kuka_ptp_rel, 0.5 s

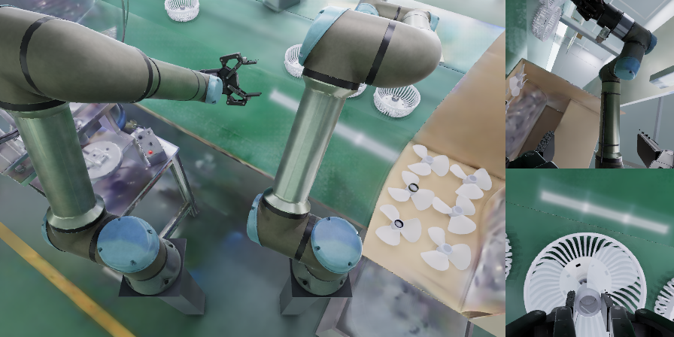R joints 65 -52 72 -112 -91 -6, 719 -419 95, 1 -1 -100, 30 95 0, 30. L joints 71 -69 114 -80 -198 -152, 479 -61 250, -7 -98 17, 49 12 86, 88. Camera -210 -40 864, 53 -1 -85, 0 -100 1

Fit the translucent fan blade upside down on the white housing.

R: PTP_REL {A1 0.03, A2 1.41, A3 1.48, A4 -2.90, A5 0.00, A6 0.03}
R: GRIP(0.1)
